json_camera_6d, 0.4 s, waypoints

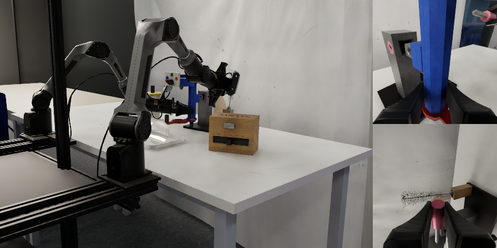R 150 -130 1434, 50 16 85, -28 96 -1, 17. L 15 -58 1567, 98 14 12, 9 20 -98, 32. Camera 349, 0 -98 -20
{"right": {"position": [0.150, -0.130, 1.434], "rotation": [0.816, 0.231, -0.530, -0.281, 0.960, -0.014], "gripper": 0.017}, "left": {"position": [0.015, -0.058, 1.567], "rotation": [0.159, -0.970, -0.182, 0.092, 0.198, -0.976], "gripper": 0.032}}

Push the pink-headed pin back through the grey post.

{"right": {"position": [0.143, -0.121, 1.496], "rotation": [0.862, 0.123, -0.491, -0.026, 0.980, 0.199], "gripper": 0.000}, "left": {"position": [0.015, -0.058, 1.567], "rotation": [0.159, -0.970, -0.182, 0.093, 0.198, -0.976], "gripper": 0.000}}
